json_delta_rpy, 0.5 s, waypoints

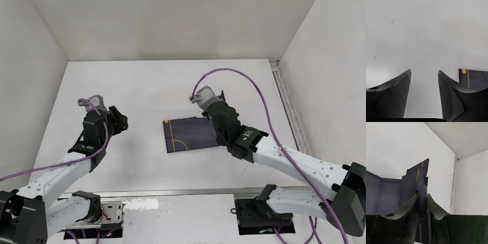R 320 -164 229, 95 -3 -32, 20 -73 66, 12. L 333 231 131, 91 -5 -42, 13 -91 38, 39. Camera -107 2 856, 50 -3 -87, -3 -100 1

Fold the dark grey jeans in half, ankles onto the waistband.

{"right": {"position": {"x": -9.5, "y": 57.7, "z": 1.2}, "rotation": {"roll": -13.2, "pitch": -4.7, "yaw": -3.8}, "grip": 0.00}, "left": {"position": {"x": -5.2, "y": 49.5, "z": 30.6}, "rotation": {"roll": 11.6, "pitch": 7.2, "yaw": -6.1}}}
